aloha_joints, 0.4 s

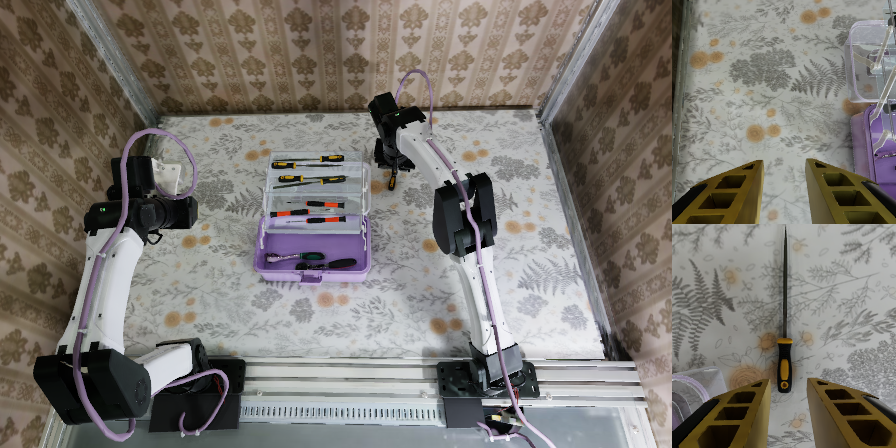R joints 20 139 127 -62 11 30, 508 -135 76, 32 -8 -95, -19 -98 2, 24. L joints 3 67 63 -51 4 7, 300 328 209, 57 0 -82, -2 -100 -1, 25. Camera -150 -38 954, 48 5 -87, 2 -100 -5
[0.060, 1.164, 1.094, -0.893, 0.067, 0.122, 0.27, 0.343, 2.418, 2.216, -1.084, 0.188, 0.532, 0.25]

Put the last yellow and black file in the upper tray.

[0.060, 1.164, 1.094, -0.893, 0.067, 0.122, 0.28, 0.339, 2.432, 2.231, -1.080, 0.183, 0.548, 0.24]
